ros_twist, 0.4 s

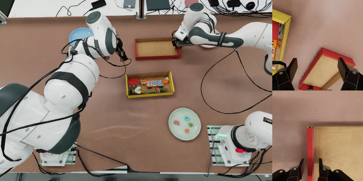R 649 -280 24, 0 0 -100, -2 100 0, 33. L 502 118 163, 12 -24 -96, 89 45 0, 78. Camera -12 26 938, 33 2 -94, -1 -100 -2

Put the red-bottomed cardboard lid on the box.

right_twist: {linear: {x: 0.000, y: 0.003, z: -0.004}, angular: {x: 0.01, y: 0.01, z: 0.00}}
right_gripper: {position: 0.030}
left_twist: {linear: {x: 0.000, y: 0.000, z: 0.000}, angular: {x: 0.00, y: 0.00, z: 0.00}}
left_gripper: {position: 0.078}
